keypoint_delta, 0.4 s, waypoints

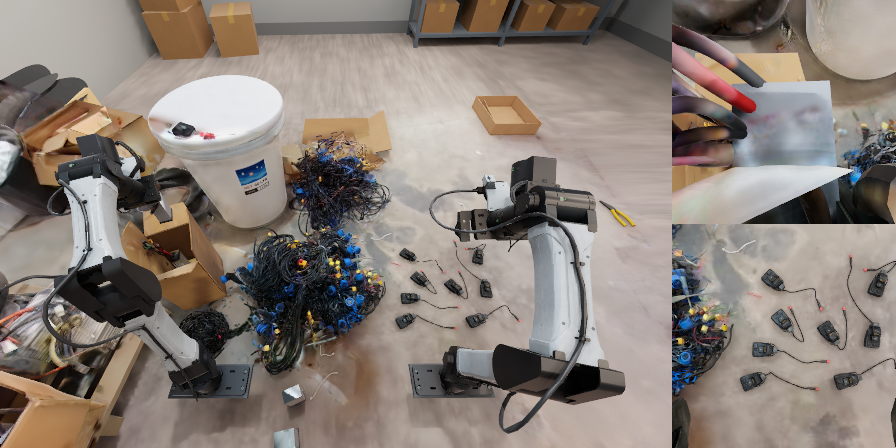R 340 511 387, 1 87 49, 100 -1 1, 98. L -537 532 522, -20 83 52, 93 0 36, 36. Camera 1025, -1 78 62, 100 1 0

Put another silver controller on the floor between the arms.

R500500500496500500505500500 L609506481529501490550502524
